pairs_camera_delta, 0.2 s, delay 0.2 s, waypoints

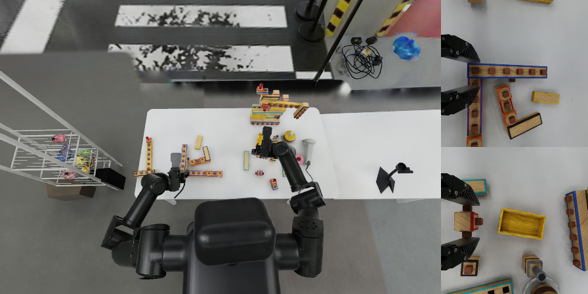R 240 41 1363, 3 11 99, 99 15 -5, 57. L -221 143 1288, 1 -9 100, 100 2 -1, 42. Camera 1337, -1 -37 -93

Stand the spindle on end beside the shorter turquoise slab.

R: position x=-35 y=+15 z=-16 rotation rx=+10.9 ry=-1.9 rz=-3.0 grip=-41 | L: position x=+50 y=-41 z=+5 rotation rx=+0.5 ry=-1.4 rz=-4.6 grip=+7
